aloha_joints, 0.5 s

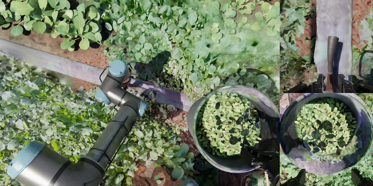R joints 45 -126 110 -96 -70 -41, 378 -368 527, 49 -1 -87, 1 100 -1, 88. L joints 62 -52 94 -128 -94 78, 614 106 72, -9 -4 -100, 96 -27 -8, 32. Camera 461 -5 1225, 9 3 -100, 3 -100 -3
[1.082, -0.909, 1.634, -2.226, -1.645, 1.356, 0.37, 0.782, -2.204, 1.919, -1.672, -1.222, -0.711, 1.00]

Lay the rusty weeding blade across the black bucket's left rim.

[1.054, -0.869, 1.661, -2.284, -1.546, 1.326, 0.37, 0.782, -2.204, 1.919, -1.672, -1.222, -0.711, 1.00]
